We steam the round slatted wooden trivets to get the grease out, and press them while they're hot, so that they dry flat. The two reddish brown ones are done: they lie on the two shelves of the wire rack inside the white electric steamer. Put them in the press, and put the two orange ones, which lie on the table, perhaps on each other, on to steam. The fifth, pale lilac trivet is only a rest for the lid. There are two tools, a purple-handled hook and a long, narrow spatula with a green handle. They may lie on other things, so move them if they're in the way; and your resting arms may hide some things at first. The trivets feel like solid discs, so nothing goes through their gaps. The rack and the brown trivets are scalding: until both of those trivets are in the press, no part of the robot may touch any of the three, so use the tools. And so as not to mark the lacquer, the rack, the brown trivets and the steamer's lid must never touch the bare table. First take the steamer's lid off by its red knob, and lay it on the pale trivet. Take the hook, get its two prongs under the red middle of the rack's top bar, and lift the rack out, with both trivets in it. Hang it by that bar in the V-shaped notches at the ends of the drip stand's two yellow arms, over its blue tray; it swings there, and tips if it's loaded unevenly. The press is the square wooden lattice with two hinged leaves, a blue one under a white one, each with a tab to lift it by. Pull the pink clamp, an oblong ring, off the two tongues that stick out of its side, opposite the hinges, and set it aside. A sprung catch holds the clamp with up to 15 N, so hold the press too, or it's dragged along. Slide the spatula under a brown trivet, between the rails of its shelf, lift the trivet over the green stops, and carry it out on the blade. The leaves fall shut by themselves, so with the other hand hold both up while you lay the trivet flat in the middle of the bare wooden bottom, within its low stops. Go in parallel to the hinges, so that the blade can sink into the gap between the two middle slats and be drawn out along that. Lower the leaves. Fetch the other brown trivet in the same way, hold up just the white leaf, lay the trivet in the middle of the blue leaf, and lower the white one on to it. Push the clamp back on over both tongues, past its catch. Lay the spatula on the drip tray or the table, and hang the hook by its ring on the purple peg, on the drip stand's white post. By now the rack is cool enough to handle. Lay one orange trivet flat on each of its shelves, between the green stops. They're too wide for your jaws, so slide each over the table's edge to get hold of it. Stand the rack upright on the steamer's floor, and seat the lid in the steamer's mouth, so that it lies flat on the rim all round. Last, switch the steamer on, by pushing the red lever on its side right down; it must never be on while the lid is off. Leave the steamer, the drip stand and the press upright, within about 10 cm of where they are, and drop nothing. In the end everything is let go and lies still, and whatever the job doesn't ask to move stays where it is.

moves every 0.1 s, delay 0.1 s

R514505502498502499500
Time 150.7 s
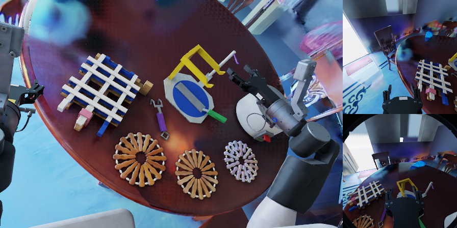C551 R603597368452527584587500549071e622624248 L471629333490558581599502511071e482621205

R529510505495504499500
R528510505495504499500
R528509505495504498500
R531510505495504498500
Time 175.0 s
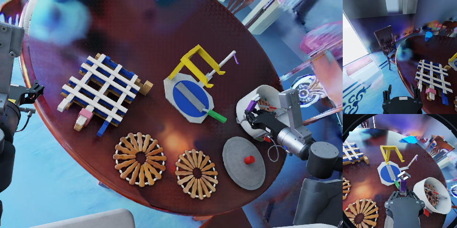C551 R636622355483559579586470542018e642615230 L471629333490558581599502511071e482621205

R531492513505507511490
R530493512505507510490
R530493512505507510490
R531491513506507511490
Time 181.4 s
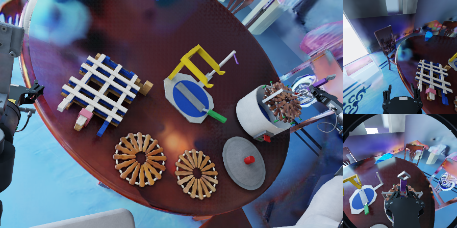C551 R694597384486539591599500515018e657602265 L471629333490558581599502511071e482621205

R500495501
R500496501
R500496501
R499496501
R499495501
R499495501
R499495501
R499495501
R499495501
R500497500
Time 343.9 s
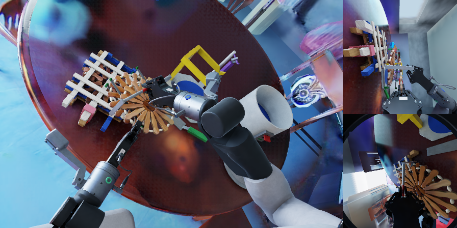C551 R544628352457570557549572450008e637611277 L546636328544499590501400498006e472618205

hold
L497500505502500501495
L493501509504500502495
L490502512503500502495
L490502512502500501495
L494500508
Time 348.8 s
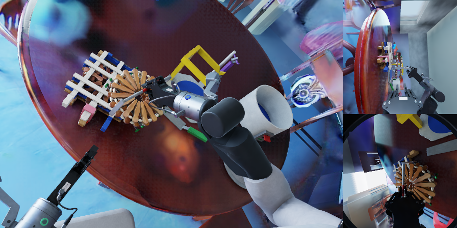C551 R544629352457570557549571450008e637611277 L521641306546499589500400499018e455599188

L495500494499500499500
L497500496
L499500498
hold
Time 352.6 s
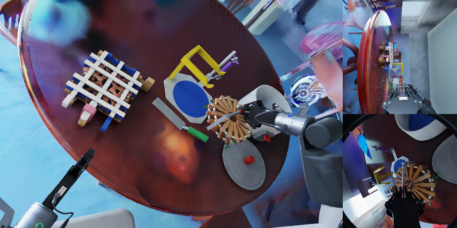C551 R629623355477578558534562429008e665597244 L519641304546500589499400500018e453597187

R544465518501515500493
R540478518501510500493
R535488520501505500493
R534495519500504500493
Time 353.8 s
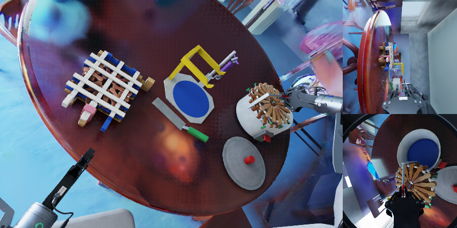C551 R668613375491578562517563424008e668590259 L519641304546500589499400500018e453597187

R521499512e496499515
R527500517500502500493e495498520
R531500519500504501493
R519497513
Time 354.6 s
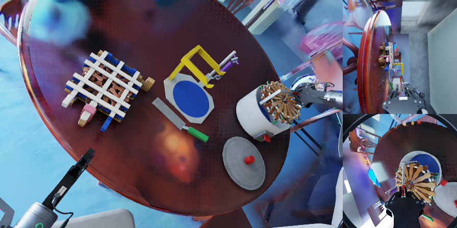C551 R686614385495578562516562423008e667586270 L519641304546500589499400500018e453597187

R510500507
R508500504
R508499503e494502509
R508500503e493503510
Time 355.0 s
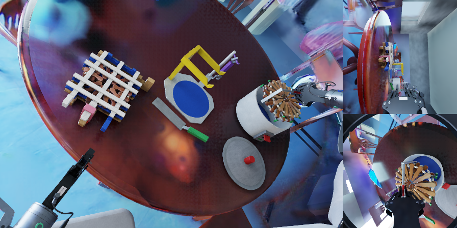C551 R690615387494578562515562423008e666585274 L519641304546500589499400500018e453597187

R505500504
R506500504
R507501503
R507500502
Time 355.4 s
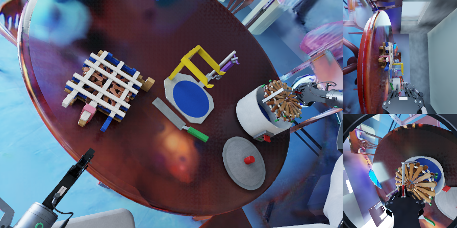C551 R692615388494578563515563424008e664586277 L519641304546500589499400500018e453597187

R504499501e497501505
R502499501e497502504
hold
hold
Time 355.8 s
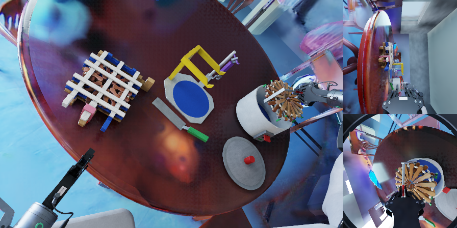C551 R693615389494578563515563424008e664586278 L519641304546500589499400500018e453597187

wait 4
R499503499
R499507498500500498493
R499506498
R500506498
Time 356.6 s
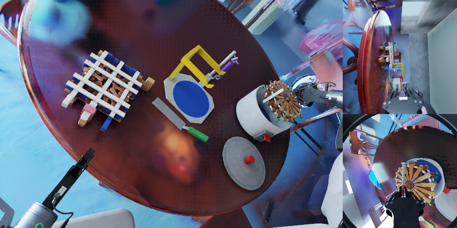C551 R693616389495578563515563424008e663586277 L519641304546500589499400500018e453597187

R501506499
R501506500
R501506499
R501507499
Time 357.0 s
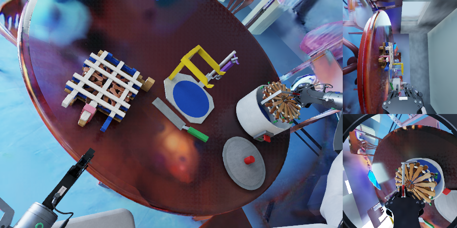C551 R693618389495578563515563424008e663587277 L519641304546500589499400500018e453597187

R500506499
R500504499e496505501
Re497504501
hold
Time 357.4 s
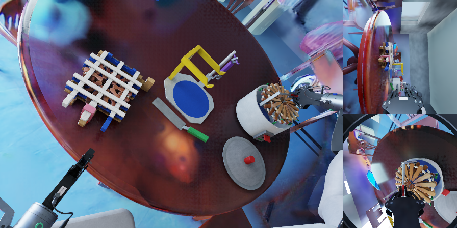C551 R693620388496578562516562423008e663588277 L519641304546500589499400500018e453597187

hold
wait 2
R500506500
R500514500
R501526499
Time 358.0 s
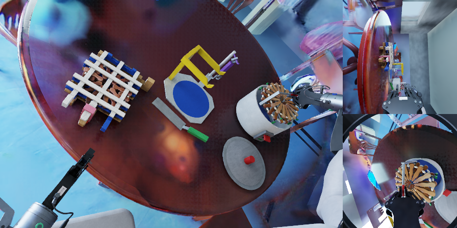C551 R693621389495577563516563424008e662589277 L519641304546500589499400500018e453597187

R501533498
R500535498
R499534498
R499522497
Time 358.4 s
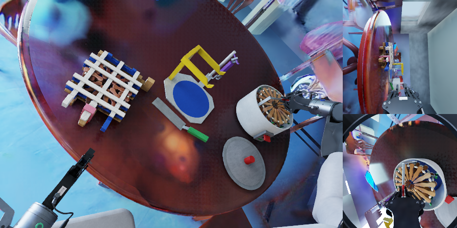C551 R693632389496577563515563424008e661592276 L519641304546500589499400500018e453597187

R500519497
R501519499
R500520498
R499515498
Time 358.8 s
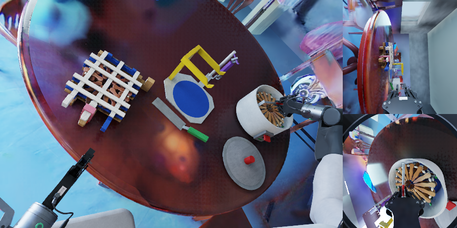C551 R693639389496577563515563424008e660593276 L519641304546500589499400500018e453597187

R500512498
R500511498
R500511498
R501509498
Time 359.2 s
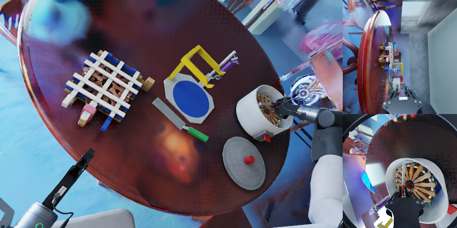C551 R693643389495577563515563424008e659594276 L519641304546500589499400500018e453597187

R501508498
R500508499
R500509499
R500507499
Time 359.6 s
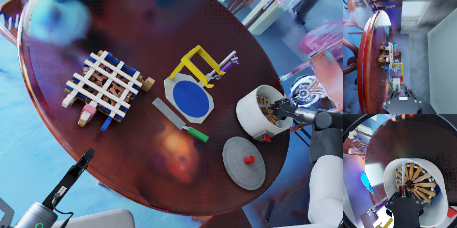C551 R693646389496578563515563424008e659594276 L519641304546500589499400500018e453597187

R500503499
hold
R500502500500500500521
R500502500500500500521
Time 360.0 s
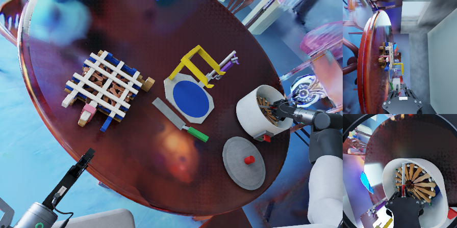C551 R693647389495578563515563424010e659594276 L519641304546500589499400500018e453597187

R500502499500500500517
R500503498
R500504497
R500505497
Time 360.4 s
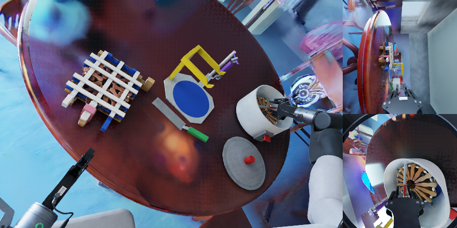C551 R693646389495577564515564425028e659594276 L519641304546500589499400500018e453597187

R500505497
R500505497
R500505497
R500505497
R500505497
R500504498
R500503498
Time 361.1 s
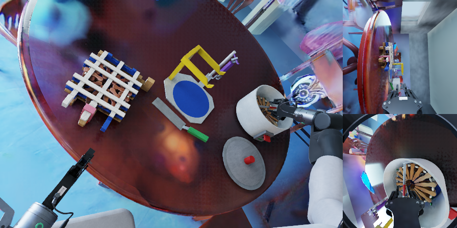C551 R693646389495577564515564424028e659594275 L519641304546500589499400500018e453597187

R500502499
R500502499
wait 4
R501492493
R501482487
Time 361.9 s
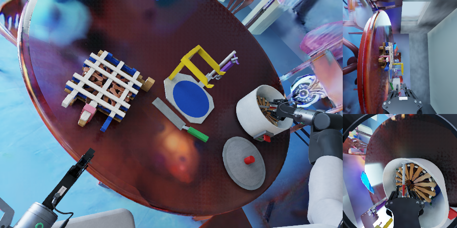C551 R693646388495577563515563424028e659594275 L519641304546500589499400500018e453597187

R502473487
R503468489
R500474487501496496500
R496483483502492492500
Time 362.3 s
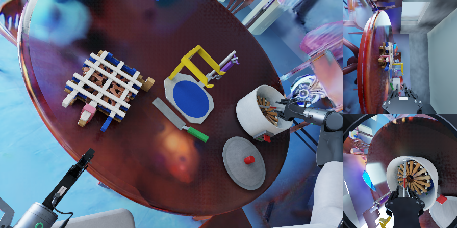C551 R692636383495577563516563424028e661595269 L519641304546500589499400500018e453597187

R492493473501488489506
R489498467501486488506e501513466
R488501465501486488508e499513464
R486501466501486488505
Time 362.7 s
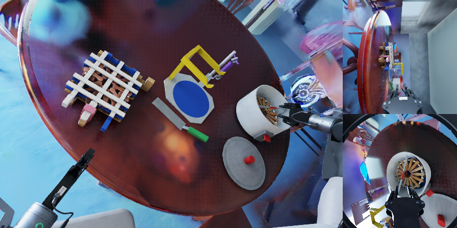C551 R689632373496577564538561430034e663598258 L519641304546500589499400500018e453597187

R487500465501486487507
R487500465501486488505
R487500465501486488507
R487500465501486488505e503492458
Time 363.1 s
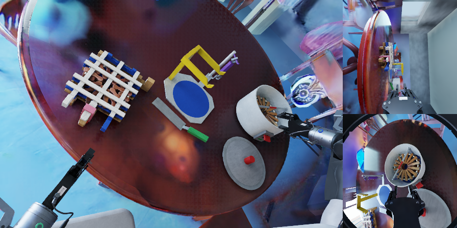C551 R683632360496576565562553442041e662601243 L519641304546500589499400500018e453597187

R487503467501486488506e505487457
R489508466500486487500
R488512468500486488505
R489514470501486488500e503478461
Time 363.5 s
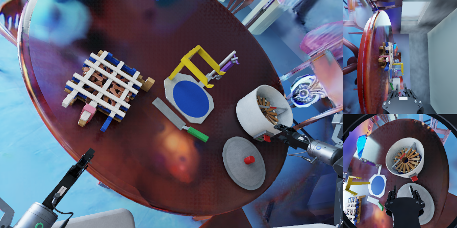C551 R678633348497575566581541458048e661598228 L519641304546500589499400500018e453597187

R489519472501486488500e508469462
R491526471499486487500
R490530474499486488500
R491531476499486488500
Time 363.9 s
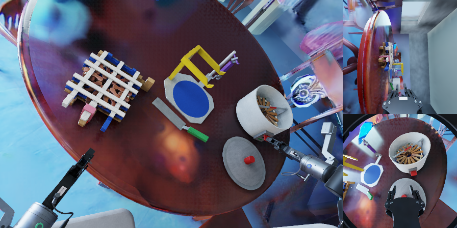C551 R674640338497574567594525476050e662589215 L519641304546500589499400500018e453597187

R494521483498492493500
R494518486499493495500
R494516488501491493500
R494519485499492493500
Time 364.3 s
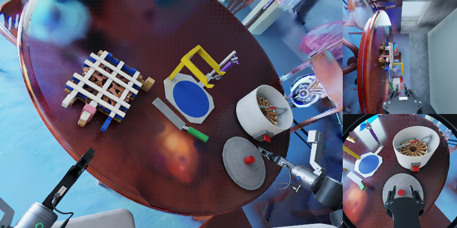C551 R672648333497574567599513490050e663584210 L519641304546500589499400500018e453597187

R496513490499495496500
R495510492500496497500
R497510493500496496500
R496510493499496497500
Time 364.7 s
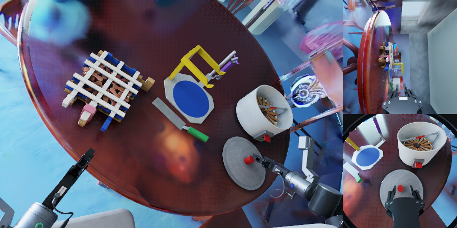C551 R670653329498574567600506497050e663580208 L519641304546500589499400500018e453597187

R497507494500496498500
R498506495500496498500
R499507495499497498500
R498507496500497498500
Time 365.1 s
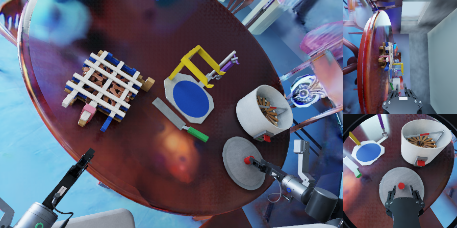C551 R669655327497574567600502502050e663579207 L519641304546500589499400500018e453597187

R498506496500497498500
R499504497
R499502499
hold
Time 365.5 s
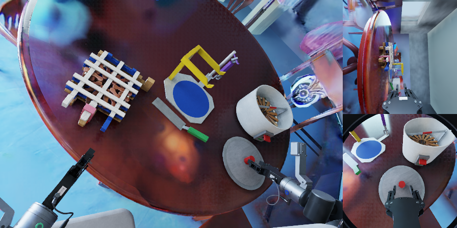C551 R669657326496574567600500505050e663578207 L519641304546500589499400500018e453597187

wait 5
R500505504
R499509507
R498509509
R499505506
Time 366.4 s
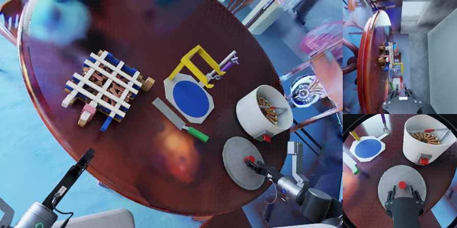C551 R668660327496574567600500505050e664579209 L519641304546500589499400500018e453597187

R499504505
R499504505
R499504506
R500504506
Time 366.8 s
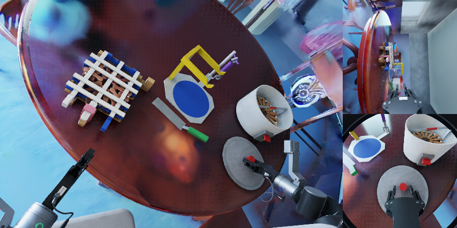C551 R668662329496574567600500505050e664581211 L519641304546500589499400500018e453597187

R500505505
R499504505
R499502503
R500500502
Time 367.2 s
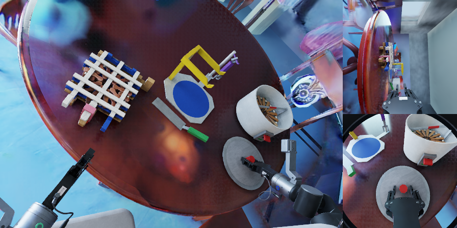C551 R668664331496574567600500505050e665582212 L519641304546500589499400500018e453597187

hold
hold
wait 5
R500500501500500500460
R500500500500500500460
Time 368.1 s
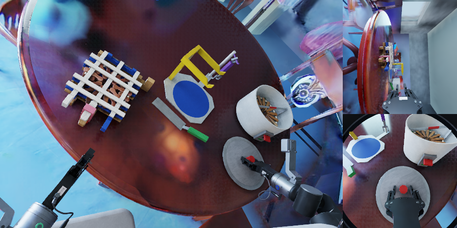C551 R668664331496574567600500505044e665582213 L519641304546500589499400500018e453597187

R500500500500500500462
R500500500500500500474
R500500500500500500474
R500500500500500500474
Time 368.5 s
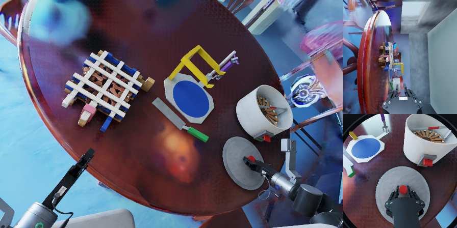C551 R668664331496574567600500505027e665582212 L519641304546500589499400500018e453597187

R499491498
R498482497
R494467493
R492458489
R494450492
